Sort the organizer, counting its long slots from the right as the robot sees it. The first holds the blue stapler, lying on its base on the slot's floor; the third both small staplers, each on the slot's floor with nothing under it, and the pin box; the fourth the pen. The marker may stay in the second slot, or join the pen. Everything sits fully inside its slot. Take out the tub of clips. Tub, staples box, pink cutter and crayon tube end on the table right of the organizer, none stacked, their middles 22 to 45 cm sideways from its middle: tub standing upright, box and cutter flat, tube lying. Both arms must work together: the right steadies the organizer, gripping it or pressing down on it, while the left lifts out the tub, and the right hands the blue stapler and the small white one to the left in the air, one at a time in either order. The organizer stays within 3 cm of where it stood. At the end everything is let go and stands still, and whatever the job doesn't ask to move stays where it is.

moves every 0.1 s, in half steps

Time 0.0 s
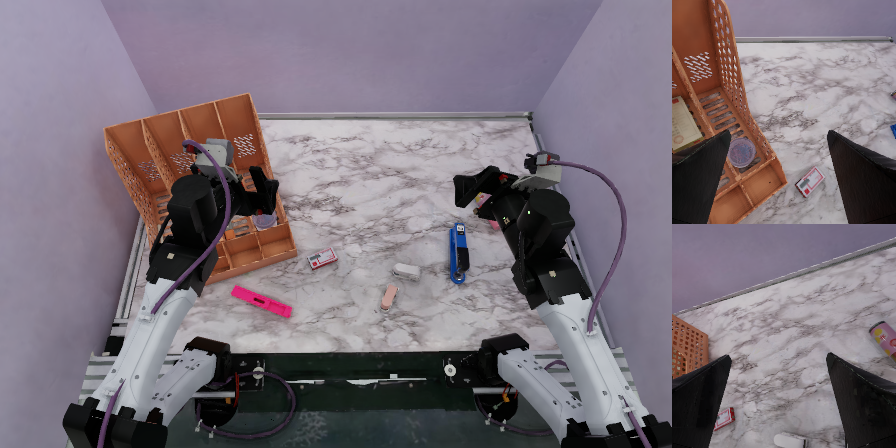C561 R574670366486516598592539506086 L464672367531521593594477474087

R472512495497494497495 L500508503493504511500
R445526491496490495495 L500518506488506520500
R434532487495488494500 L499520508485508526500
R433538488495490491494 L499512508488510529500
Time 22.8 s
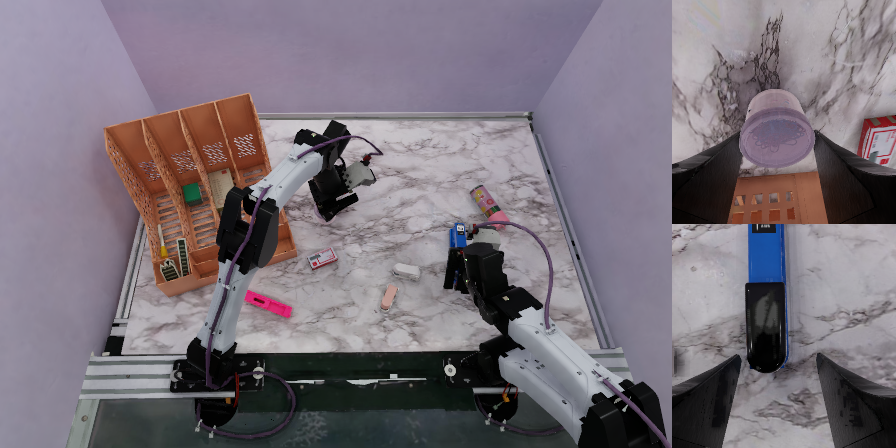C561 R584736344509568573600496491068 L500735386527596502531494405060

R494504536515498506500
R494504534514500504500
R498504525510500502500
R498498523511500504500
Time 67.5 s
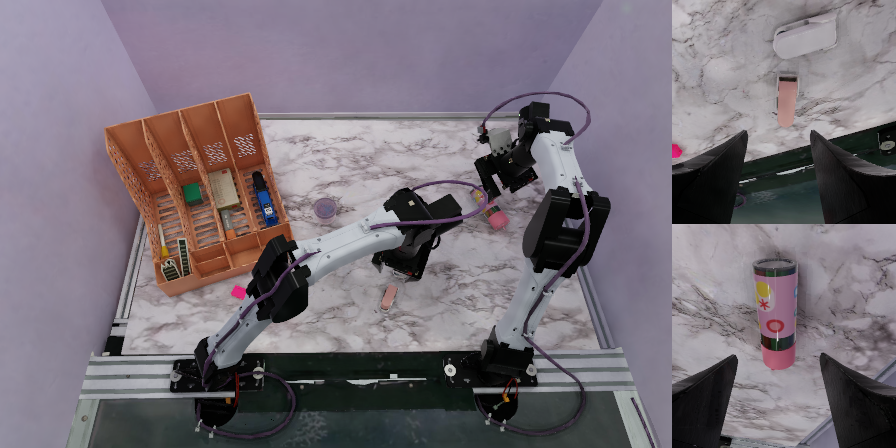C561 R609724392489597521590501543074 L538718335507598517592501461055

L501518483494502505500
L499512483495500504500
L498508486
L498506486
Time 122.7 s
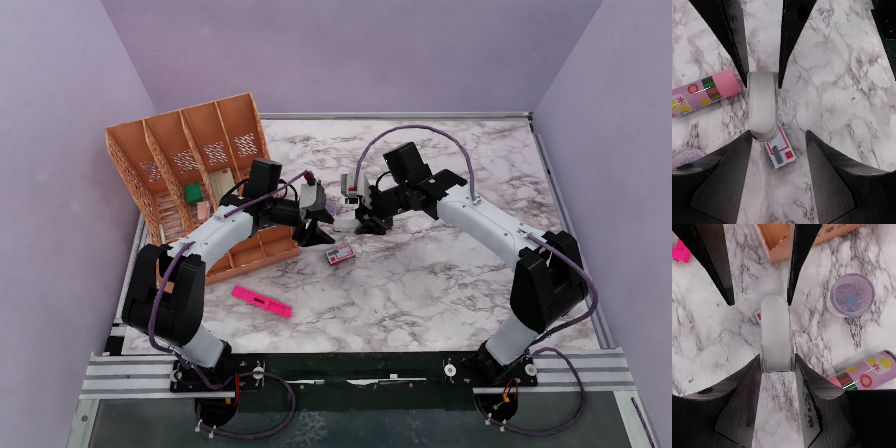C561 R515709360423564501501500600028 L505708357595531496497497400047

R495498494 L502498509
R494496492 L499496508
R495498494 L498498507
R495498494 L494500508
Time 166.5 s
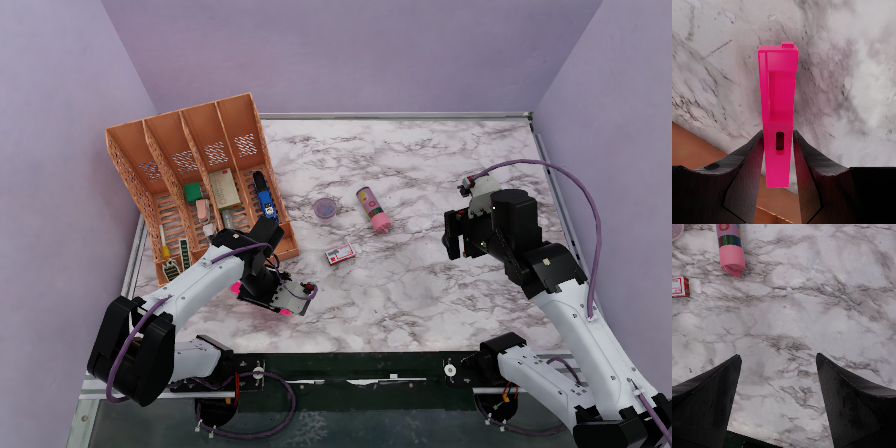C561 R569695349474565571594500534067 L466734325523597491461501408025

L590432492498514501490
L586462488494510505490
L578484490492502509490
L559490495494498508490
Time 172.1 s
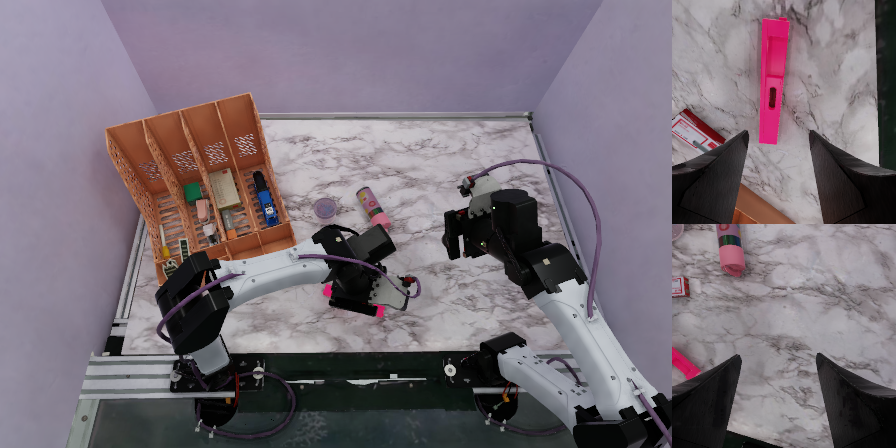C561 R569695349474565571594500534067 L514724323533594497472507404054

L460410481514470464506
L467412486513470460509
L473408489514470457505
L475406489514470454508
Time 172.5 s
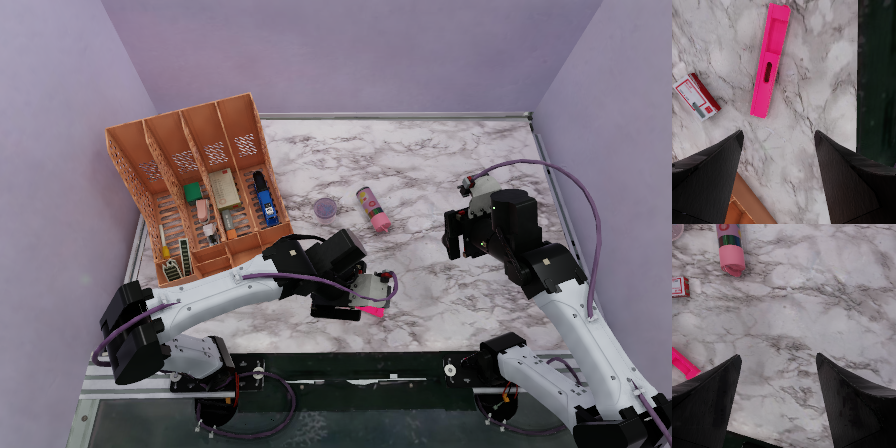C561 R569695349474565571594500534067 L506713319547588508487516402064

L475408489514472454505
L488434495510480465500
L498458501508486478500
L509478508504492489500
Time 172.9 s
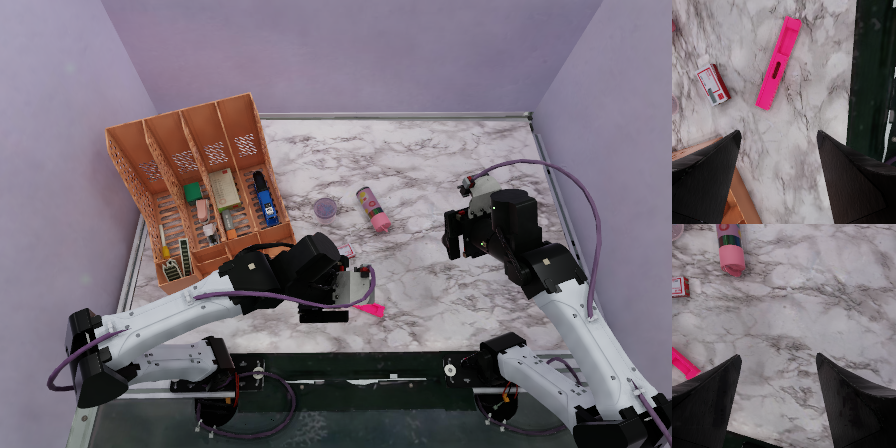C561 R569695349474565571594500534067 L503704317558580516499521402068

L511490509502494493500
L509490508502496493500
L509488508504498492500
L508486509505498493500
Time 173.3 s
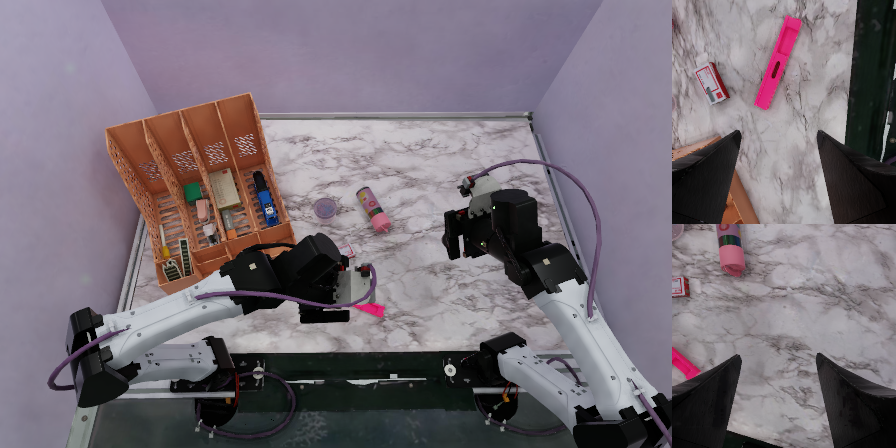C561 R569695349474565571594500534067 L503705317558580517500520402068

L508486509505498493500
L508486509505498493500
L509486508505498493500
L509486508504498492500
L509486508504498492500
L509486508504500492500
L487486522502484493495
L464484535499468493495
L445484546498452494491
L430480551496444493494
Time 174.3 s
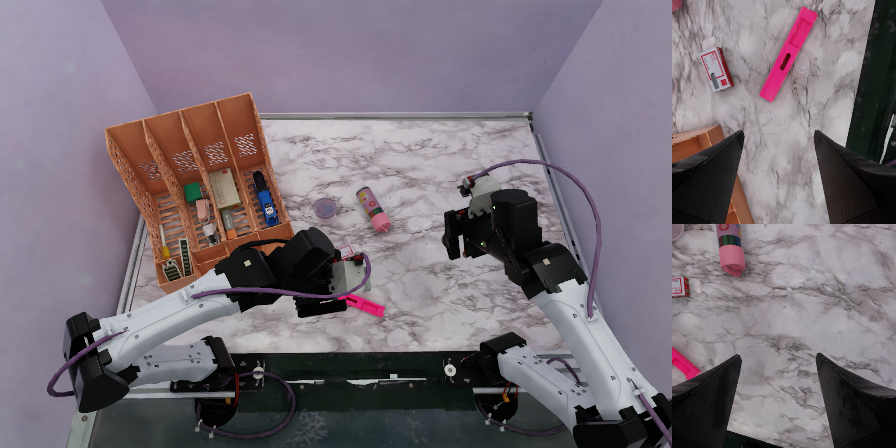C561 R569695349474565571594500534067 L499704321556580523513519403061

L426482546498442494491
L424486543495442494494
L423490542495440497491
L423490542495440497494
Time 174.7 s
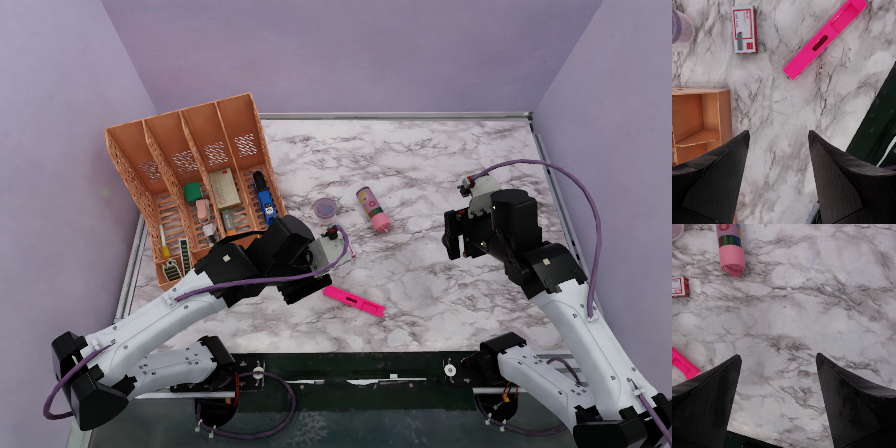C561 R569695349474565571594500534067 L489703328549580536540516410051

L426490539495440497491
L426488539496440495494
L427486538498440494491
L427482538499440493494
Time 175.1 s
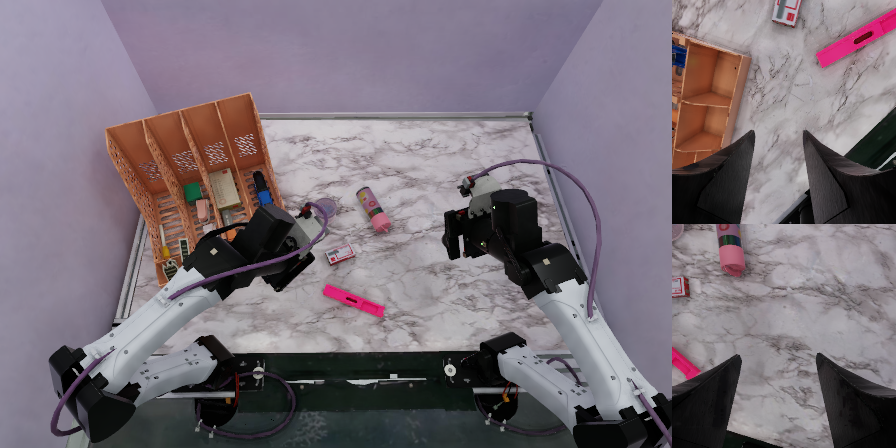C561 R569695349474565571594500534067 L479703334537581545564512424041

L427480538499440493491
L428480539502440493495
L428476539502440493491
L433474541505442493494
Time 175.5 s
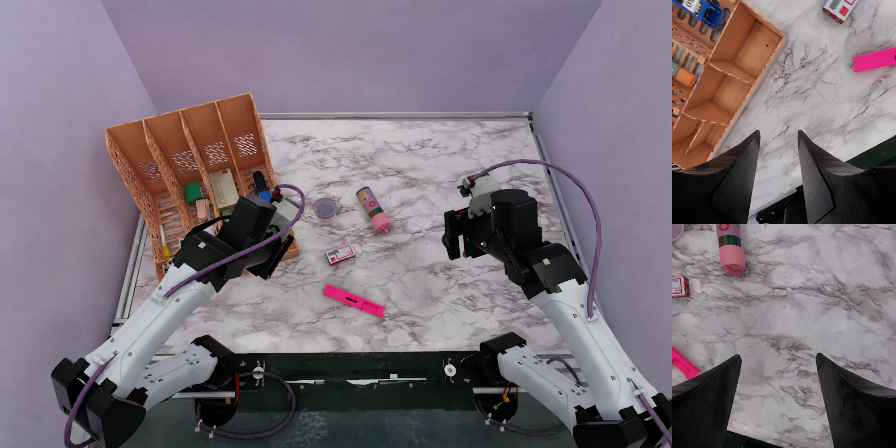C561 R569695349474565571594500534067 L468704338524583551584509446031

L431472542505440493491
L432472547505440493495
L431472548505440493491
L429474546505440493494
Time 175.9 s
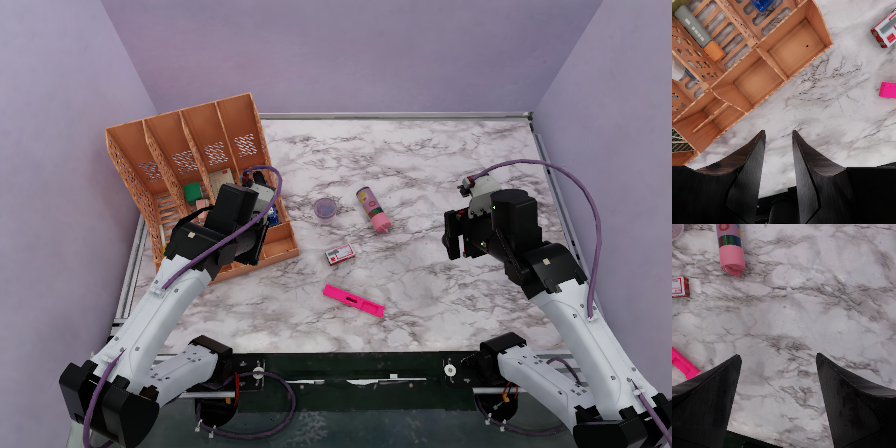C561 R569695349474565571594500534067 L458703344511583555596506472021

L426472546506440495490
L426472546508440494494
L425472547509440495491
L423472549509440495495
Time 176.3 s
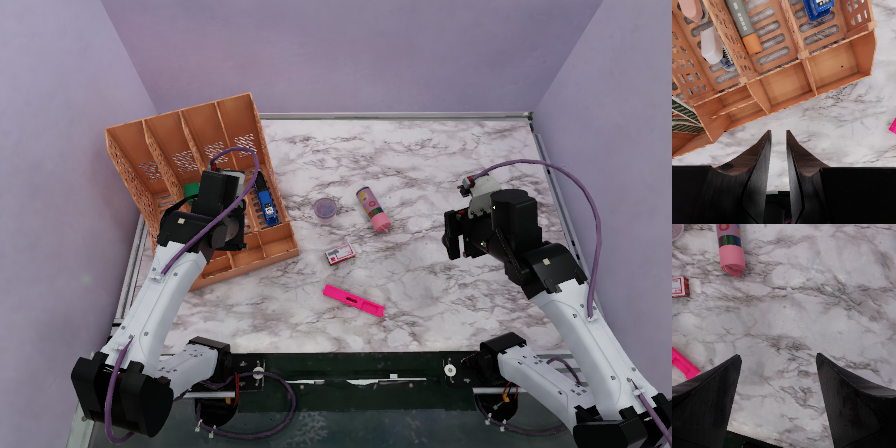C561 R569695349474565571594500534067 L448703349497584555600504500010

L417476554510440497494
L414480559512440495500
L420496557513452497493
L433504554514464498500
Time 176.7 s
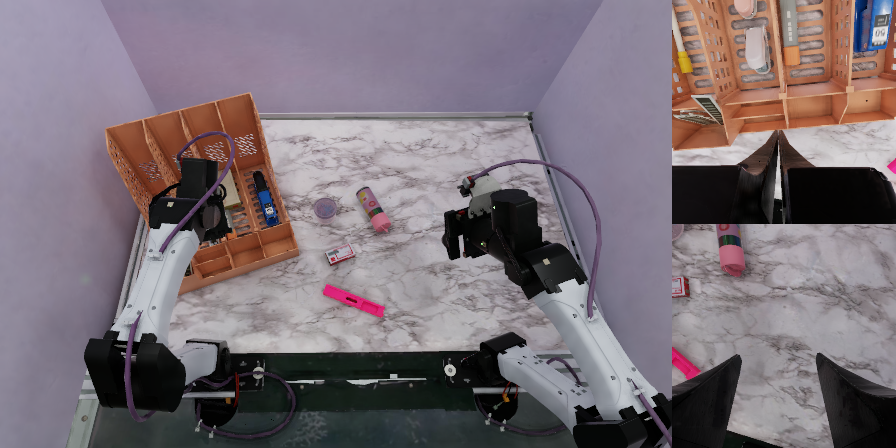C561 R569695349474565571594500534067 L437705355484585550596503526000

L447506552517476501500
L462504542515484503500
L470510533513490503500
L473510527513492503500
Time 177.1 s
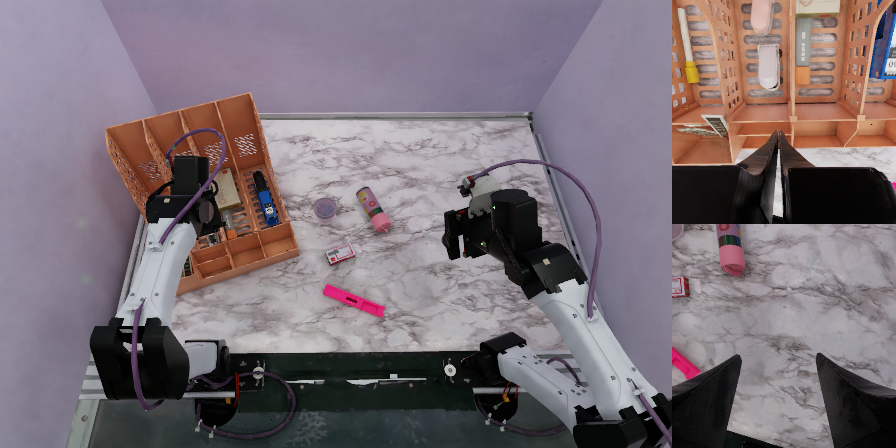C561 R569695349474565571594500534067 L432708359481584551594501533000

L474510525513494503500
L475508523510496502500
L479504525510498502500
L482504525510500502500
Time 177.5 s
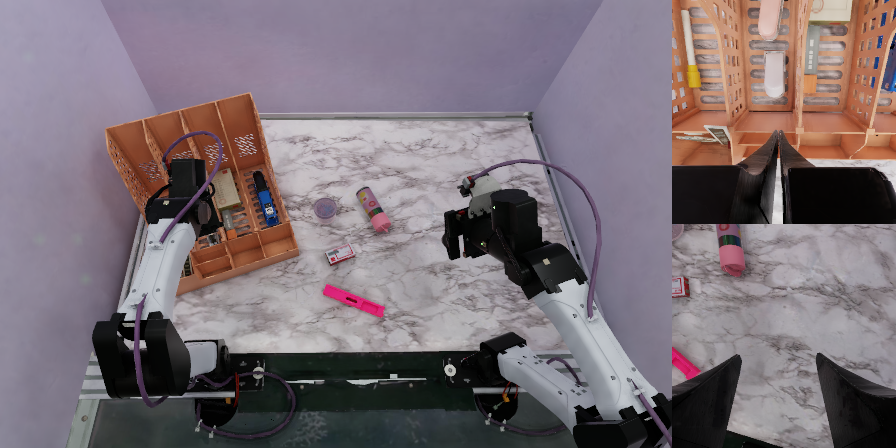C561 R569695349474565571594500534067 L430711360479583551593501536000

L484504521510502502500
L483506520507502502500
L485500520507502502500
L489496517507502502500
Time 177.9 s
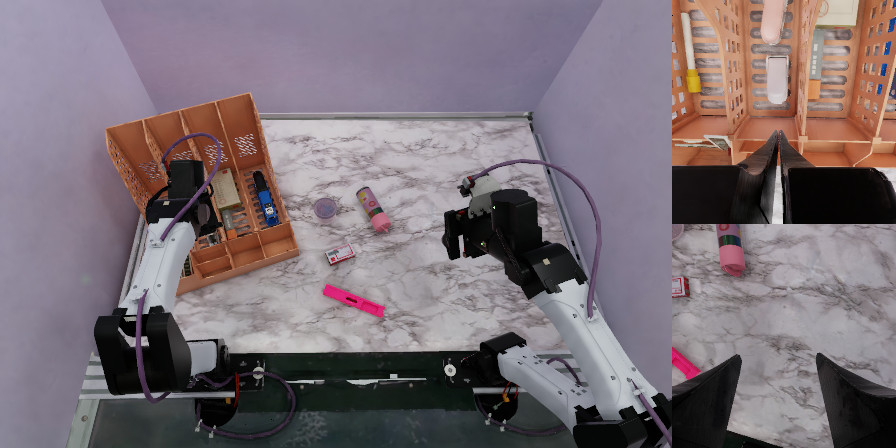C561 R569695349474565571594500534067 L429714361479583551593501536000

L492492515508504501500
L492490512510502502500
L492490512507502502500
L492488512508502504500
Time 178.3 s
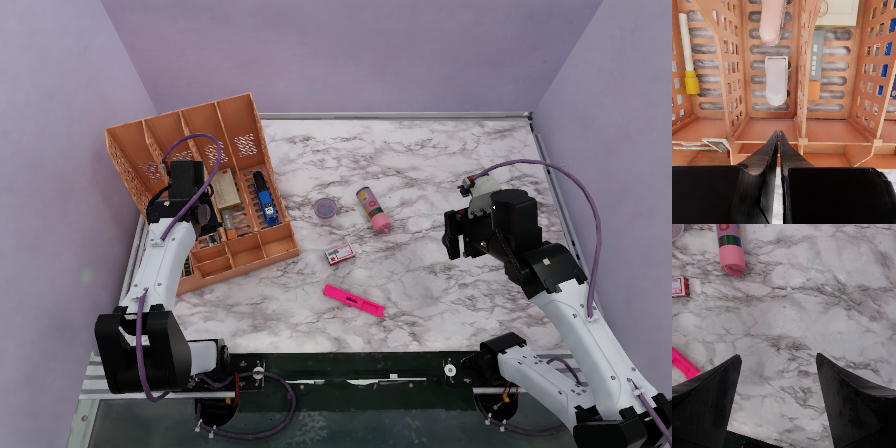C561 R569695349474565571594500534067 L429714361479584551593501536000

L492486512508502504500
L492486512508502504500
L492486512508502504500
L492486512508502504500
L492486512508502504500
L492486509507502502500
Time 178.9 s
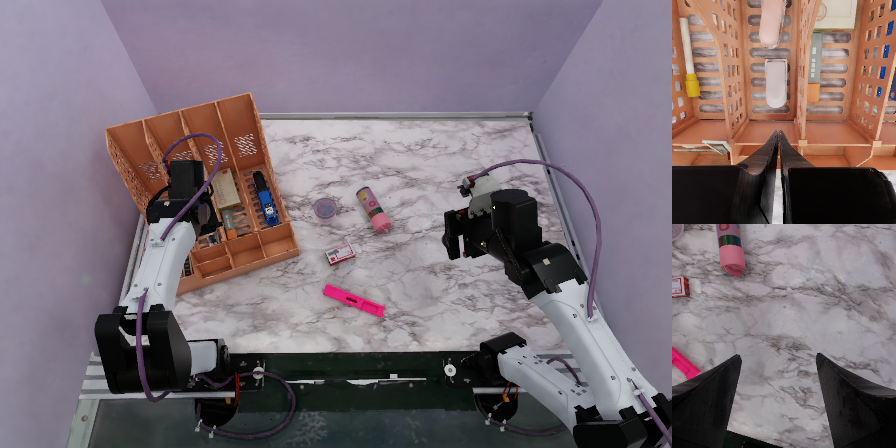C561 R569695349474565571594500534067 L429714362479583552594501535000

L494488508507500502500
L495490504
L497492503
L498492501
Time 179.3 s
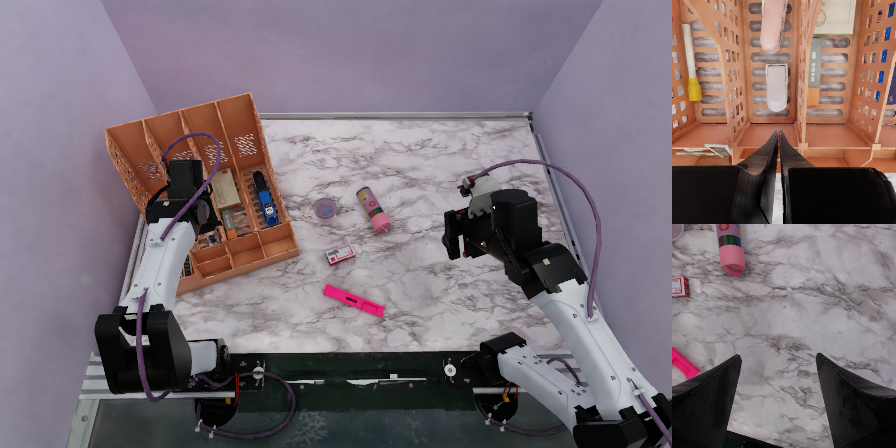C561 R569695349474565571594500534067 L428713363479582553594501535000

L497492500
L497494500
L497494500
L497494500
L499494498
L499494498
L499494498
L497494497
L497494497
L494514508
L490534519
L488552526
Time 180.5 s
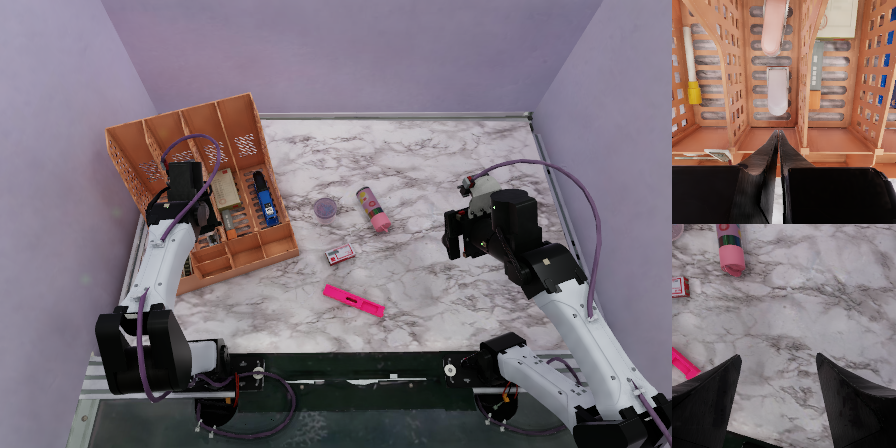C561 R569695349474565571594500534067 L427715364478581554593501536000

L487562532
L492548528
L495538522
L500528518
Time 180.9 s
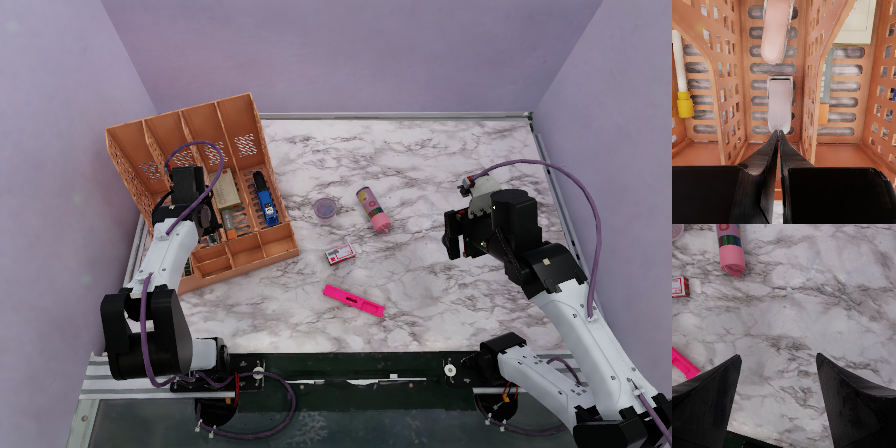C561 R569695349474565571594500534067 L426723366478581554593502536000

L502530509
L504534499
L504526499
L506520498
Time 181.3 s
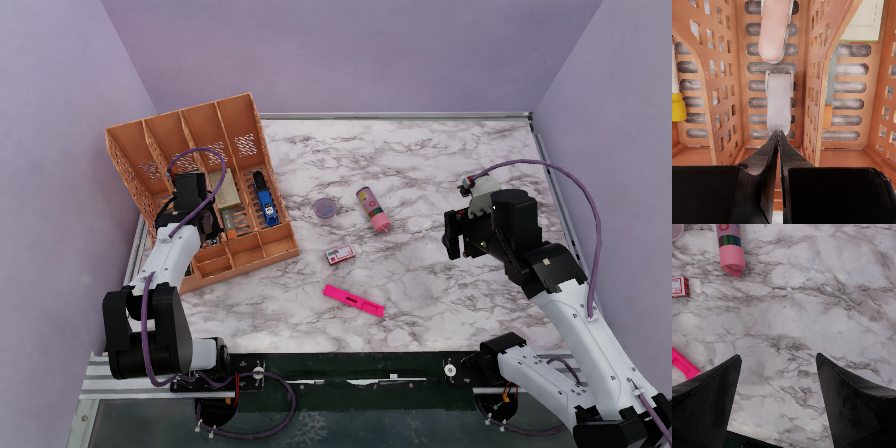C561 R569695349474565571594500534067 L426727366478581554593501536000

L506516500
L506518498
L505520493
L506518495
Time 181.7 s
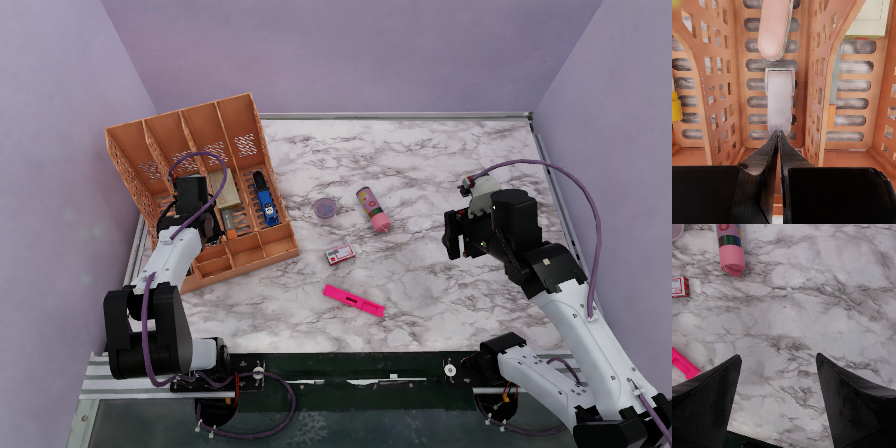C561 R569695349474565571594500534067 L426729365478581554593501536000

L506514495
L504508499
L504504502
L504498505
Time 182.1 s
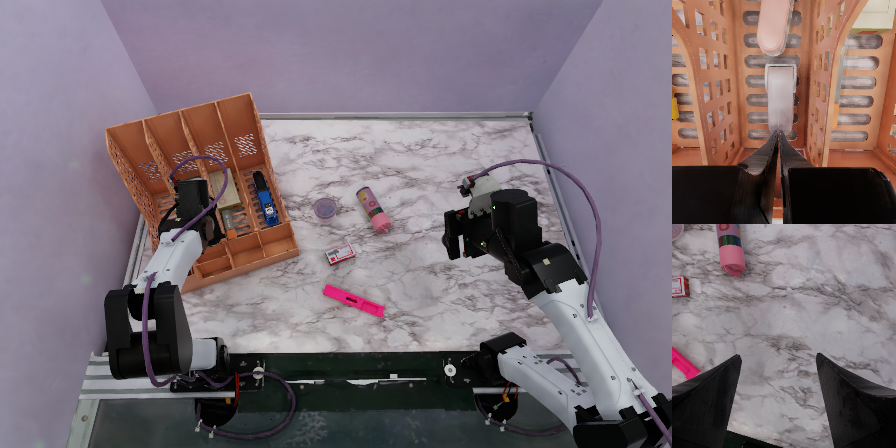C561 R569695349474565571594500534067 L426731364478581554593501536000

L505500503
L504500502
L504500502
L506500500
L504500499
L506500500
L504500499
L504500499
L503500500
L504500502
L504500502
L504500502
L504500502
L506500500
L504500502
L503500500
L504474499
L505450496
L508422494500500497514
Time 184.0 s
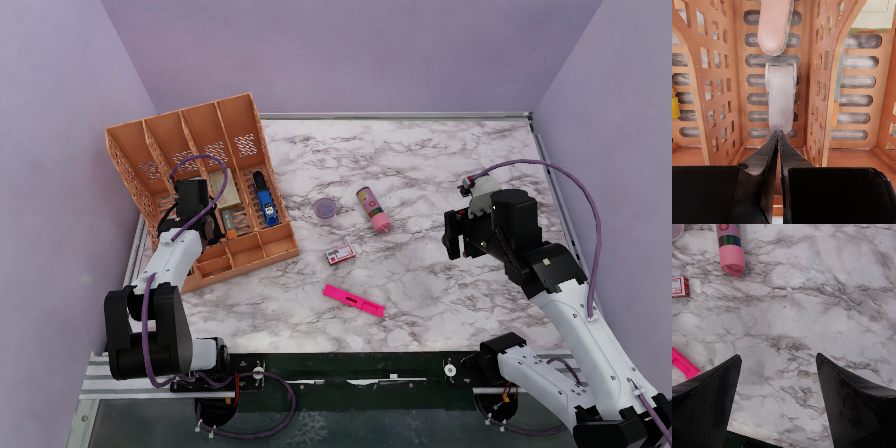C561 R569695349474565571594500534067 L426729364478582553593502536000

L509398492502500499505
L521386475502500499507
L531392450
L551404424493502498515
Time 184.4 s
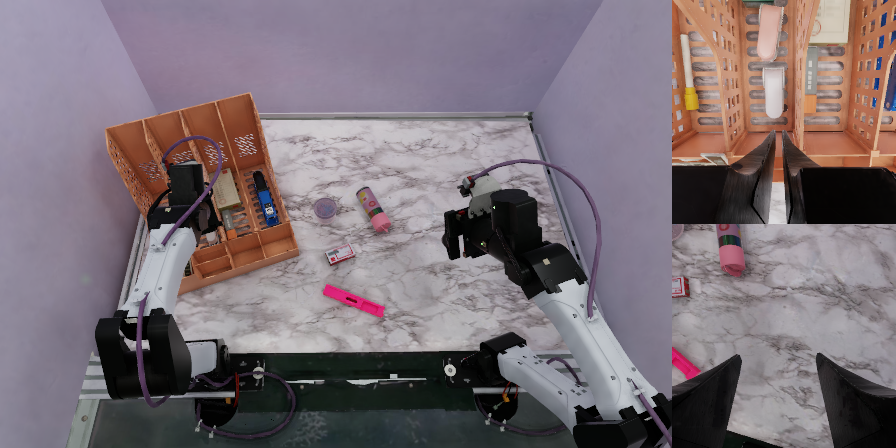C561 R569695349474565571594500534067 L429712364480579558594499534006

L559414406493504501513
L564436402493506501527
L562454406493508504519
L553466414494506505513
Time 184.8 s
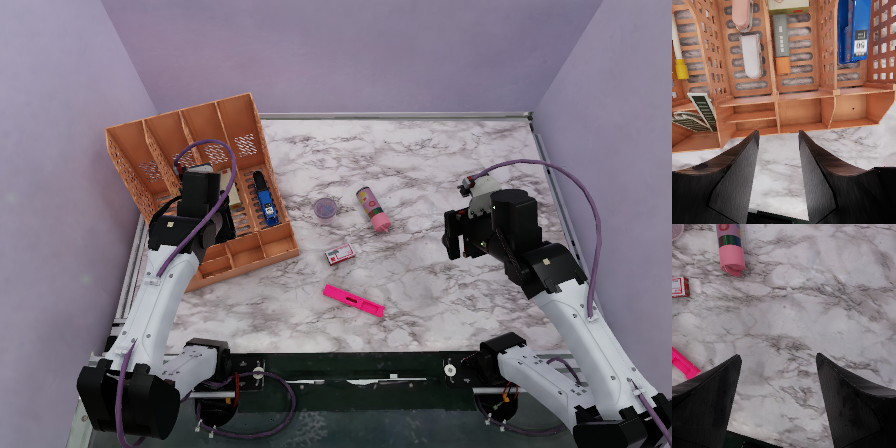C561 R569695349474565571594500534067 L441702352486578561597498525035

L551472421497508505519
L548470426500510506518
L541468434501508504514
L526474447501504504500
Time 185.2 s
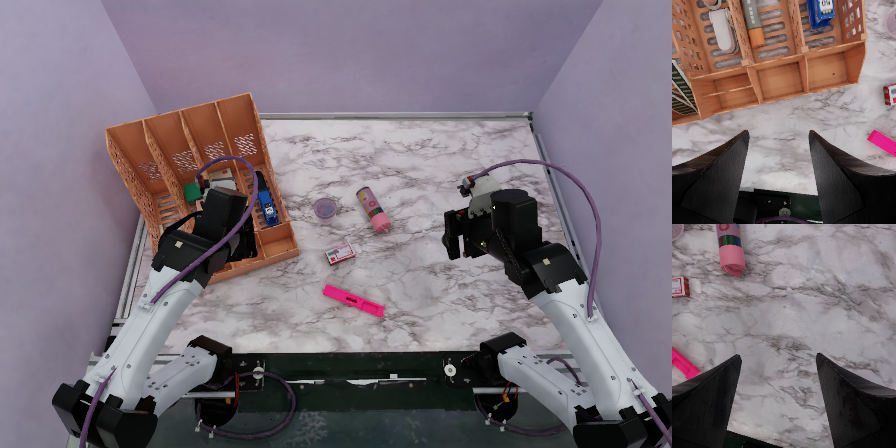C561 R569695349474565571594500534067 L452698342492577563599499513053

L516478457501502504516
L509480464501500504516
L508480469502502506511
L507478474502500506500
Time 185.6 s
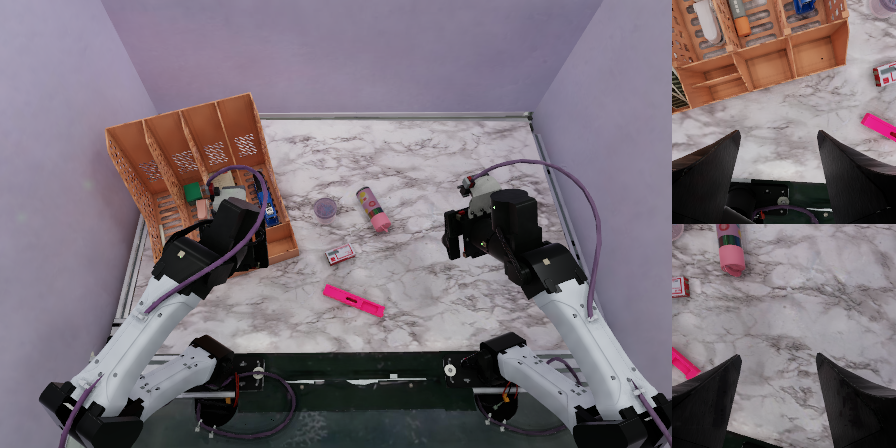C561 R569695349474565571594500534067 L456697338496577564600499508069

L500480479502500506500
L497480481
L496482483503498503500
L499482483
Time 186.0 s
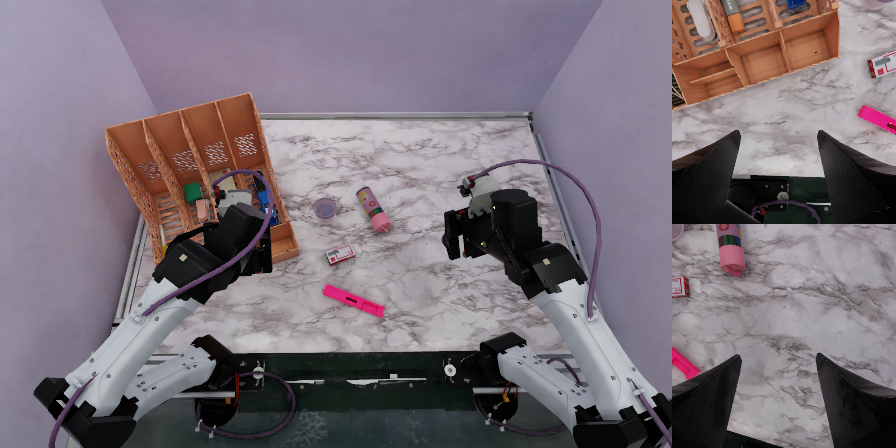C561 R569695349474565571594500534067 L459696335497577564600500505069

L499482483503500503500
L495482488
L491484492503496503500
L488486495503494503500
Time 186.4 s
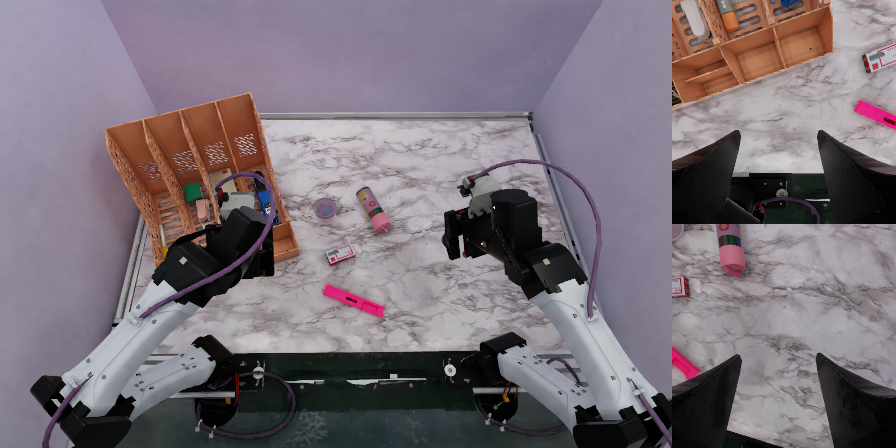C561 R569695349474565571594500534067 L460696334499576565600499503069

L486486496501494504500
L488488495501494504500
L488488495501494504500
L487488497501494504500
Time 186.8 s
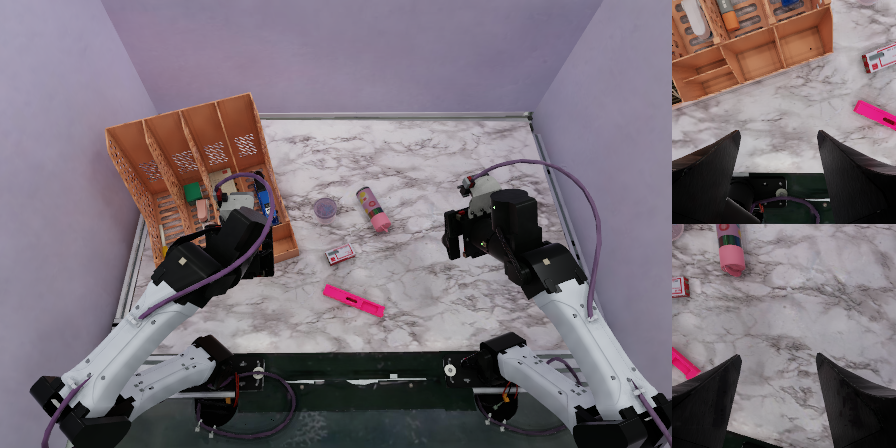C561 R569695349474565571594500534067 L460695334499576565600499503069

L487488497502494506500
L487488497502496506500
L487488497501496504500
L487488497501496504500
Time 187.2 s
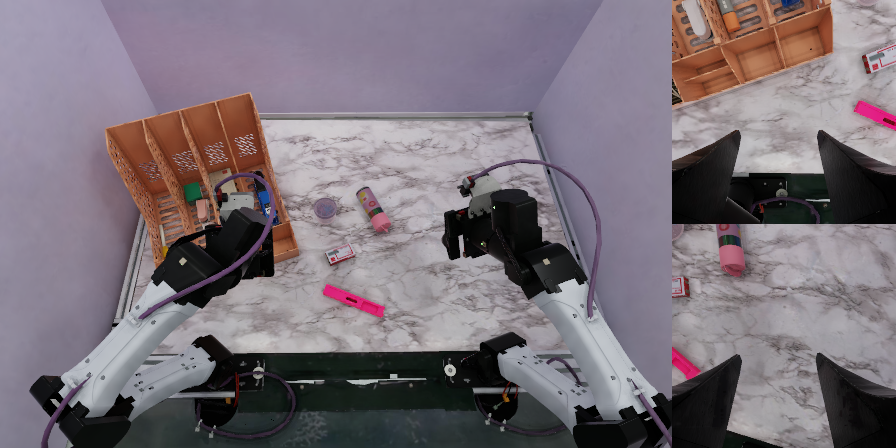C561 R569695349474565571594500534067 L460695334499576565600499503069

L487488497501496504500
L487488497501494504500
L487488497501494504500
L487488497501496504500
L487488497501496504500
L487488497501496504500
L487488497501496504500
L487488497501496504500
L487490497501496504500
L490494498
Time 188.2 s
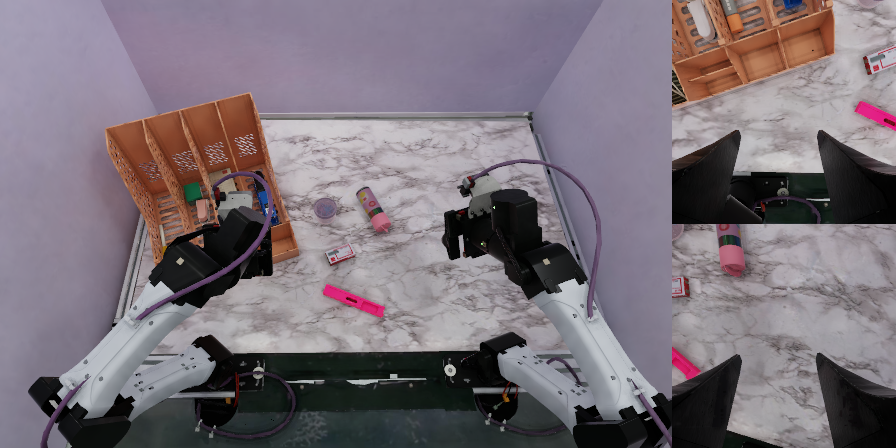C561 R569695349474565571594500534067 L459694334498576565600500504069

L493500498
hold
hold
hold
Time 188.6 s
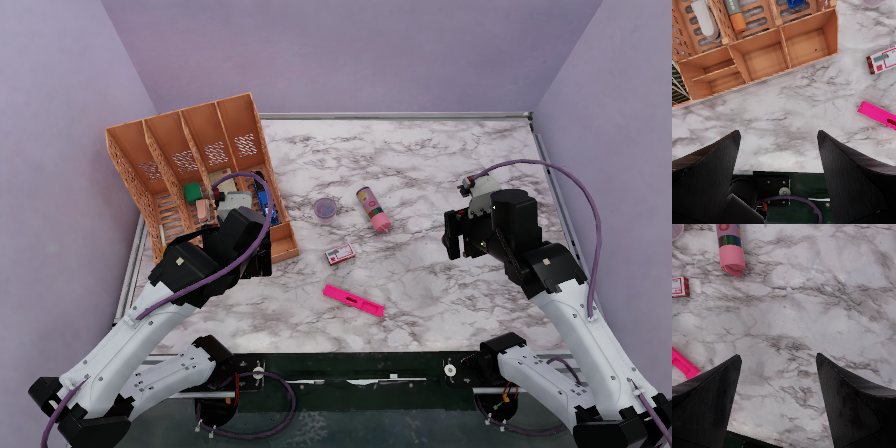C561 R569695349474565571594500534067 L458694333497576565600501504069

hold
hold
hold
hold
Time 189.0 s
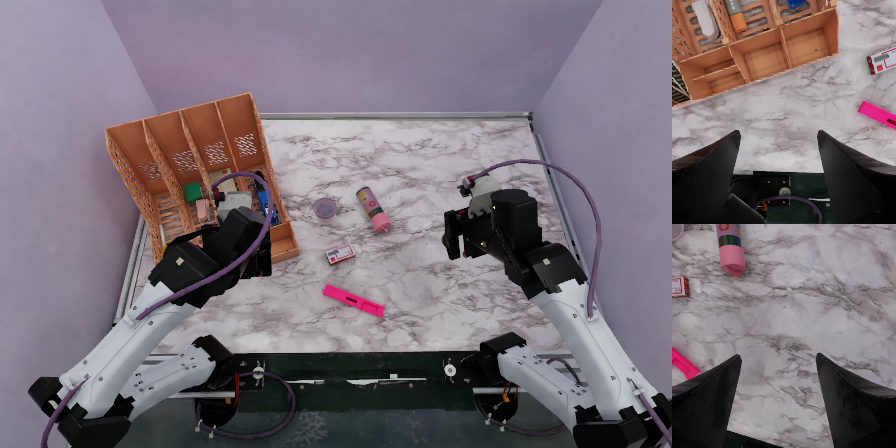C561 R569695349474565571594500534067 L458694333496576565600501504069

done
